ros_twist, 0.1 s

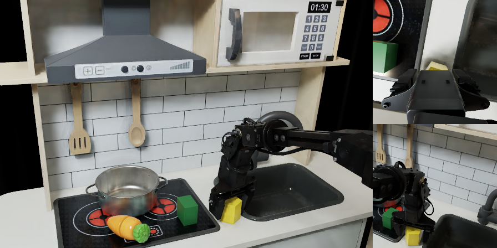R 306 -3 26, 16 2 -99, 12 -99 0, 51. Camera -184 344 425, 83 -42 -37, -44 -90 4

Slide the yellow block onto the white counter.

twist: {linear: {x: 0.002, y: 0.003, z: 0.027}, angular: {x: 0.00, y: -0.04, z: 0.00}}
gripper: {position: 0.052}
